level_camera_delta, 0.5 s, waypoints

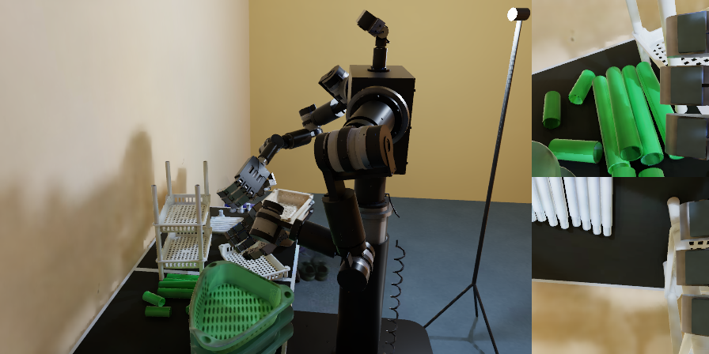R -111 737 1751, -55 63 54, 77 14 62, 51, tips -112 -61 134, -115 -119 135, -90 -138 136, -67 -157 128. L -79 771 1381, -73 52 -43, -50 2 87, 36, tips -111 66 130, -104 107 130, -80 126 132, -57 145 124. Camera 920, 0 34 94, 100 0 0

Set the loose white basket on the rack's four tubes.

R482532418524438501499t500500500i500501500m500500500r500501500 L523541523500494499499t500500500i500500500m500500500r500500500
